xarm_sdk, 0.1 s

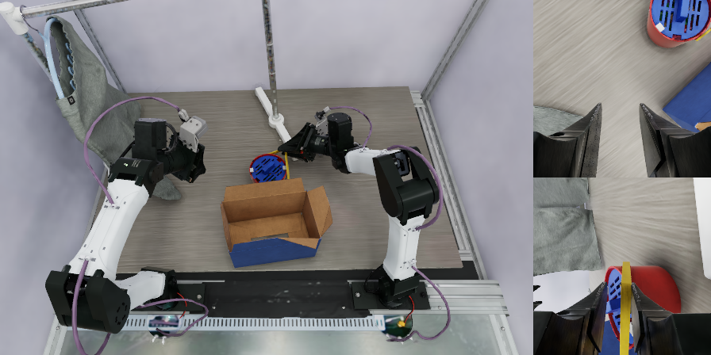R 429 -30 98, 46 82 -36, 4 -42 -91, 23. L 301 211 211, 62 -44 -65, -58 -81 0, 36. Camera -175 17 950, 51 1 -86, -1 -100 -2
right.set_servo_cartesian([428.6, -29.9, 97.7, -111.4, -12.7, -24.3])
right.set_gripper_position(226)
left.set_servo_cartesian([301.4, 211.1, 210.5, 179.7, -49.6, -35.3])
left.set_gripper_position(346)

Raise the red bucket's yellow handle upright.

right.set_servo_cartesian([416.1, -14.6, 110.5, -124.1, -20.7, -23.1])
right.set_gripper_position(222)
left.set_servo_cartesian([301.4, 211.1, 210.5, 179.7, -49.5, -35.3])
left.set_gripper_position(348)
